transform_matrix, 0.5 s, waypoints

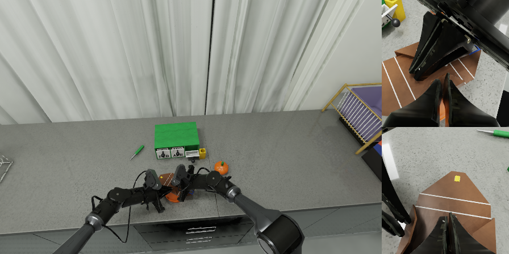R 314 23 92, 29 76 -59, 94 -35 2, 0. L 276 39 110, 35 -76 -54, -91 -42 1, 0. Camera -50 -27 854, 66 -4 -75, -7 -100 0
right matrix: 0.190 0.938 0.290 0.314 0.555 -0.347 0.756 0.023 0.810 0.017 -0.586 0.092; gripper: 0.000
left matrix: 0.232 -0.906 0.355 0.276 -0.485 -0.424 -0.765 0.039 0.843 0.005 -0.538 0.110; gripper: 0.000

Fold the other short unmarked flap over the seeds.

right matrix: 0.231 0.930 0.285 0.316 0.586 -0.367 0.723 0.014 0.777 0.000 -0.629 0.066
left matrix: 0.227 -0.907 0.354 0.283 -0.485 -0.421 -0.767 0.032 0.845 0.002 -0.536 0.101
